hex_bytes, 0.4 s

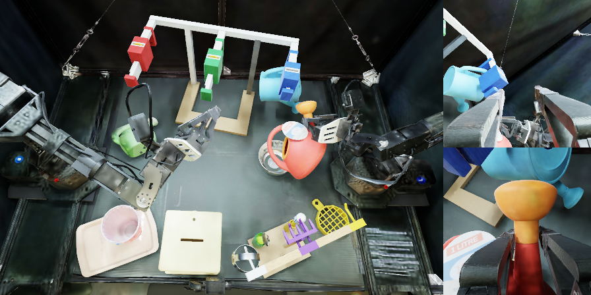R 265 662 429, -51 49 70, 86 34 39, 22. L -13 473 321, 53 -12 84, 42 -82 -38, 31. Camera 840, 2 89 45, 100 -2 0

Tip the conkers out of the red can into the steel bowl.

8057FC7FC7FF8147FEFFF80080080080080080079C
